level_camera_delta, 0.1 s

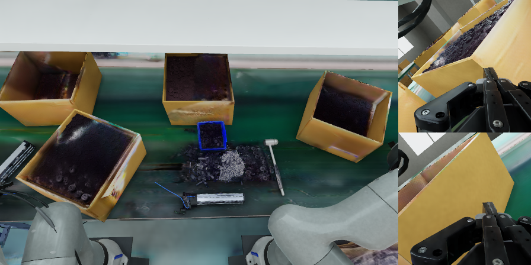R 850 833 432, -12 10 99, 81 58 4, 0. L -642 800 233, 93 3 36, 26 63 -73, 0. Camera 942, 3 87 50, 100 -3 0

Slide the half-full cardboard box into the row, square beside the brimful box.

R505499517497505517501 L509502484516509506499
